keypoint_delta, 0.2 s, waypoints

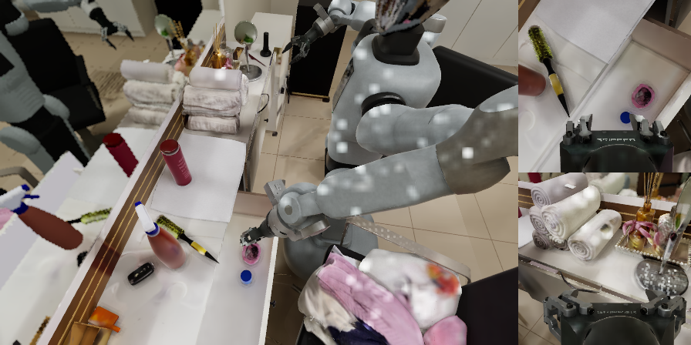R 123 644 1131, -76 61 -21, -25 2 97, 102. L -25 718 281, -40 91 12, 84 31 45, 60. Camera 1111, 0 81 59, 100 0 0

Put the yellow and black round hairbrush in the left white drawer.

L472483526479499493492490463
